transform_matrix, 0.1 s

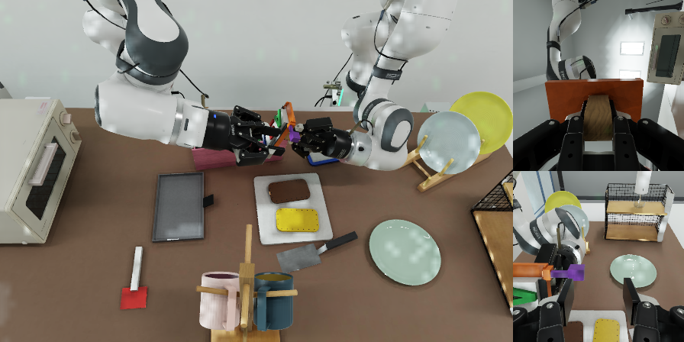R 577 37 339, -10 93 -36, 99 10 -2, 49. L 478 74 261, 8 -92 38, 3 -38 -93, 25. Camera 1059 -28 894, -59 3 -81, 2 100 3
right matrix: -0.016 0.995 -0.100 0.577 0.357 0.099 0.929 0.037 0.934 -0.021 -0.357 0.339; gripper: 0.049
left matrix: -0.996 0.030 0.081 0.478 -0.087 -0.377 -0.922 0.074 0.003 -0.926 0.378 0.261; gripper: 0.025

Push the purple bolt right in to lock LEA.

right matrix: -0.011 0.994 -0.110 0.592 0.370 0.106 0.923 0.050 0.929 -0.031 -0.368 0.330; gripper: 0.050
left matrix: -0.996 0.029 0.083 0.478 -0.087 -0.378 -0.922 0.074 0.004 -0.925 0.379 0.261; gripper: 0.000
